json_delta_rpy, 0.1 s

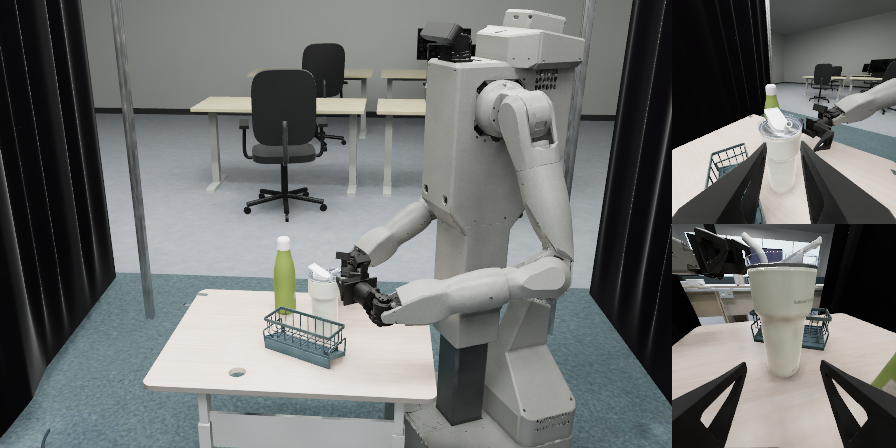R 416 -116 96, 61 79 -7, 79 -61 0, 89. L 449 72 231, 16 -99 3, -99 -16 -1, 40. Camera 1021 1658 1012, -30 -89 -34, -95 32 0

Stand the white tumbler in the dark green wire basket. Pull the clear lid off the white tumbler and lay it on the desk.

{"right": {"position": {"x": 4.2, "y": 6.1, "z": 0.1}}, "left": {"position": {"x": -0.6, "y": -5.0, "z": 0.1}, "rotation": {"roll": 0.1, "pitch": 0.4, "yaw": 0.0}, "grip": 0.45}}
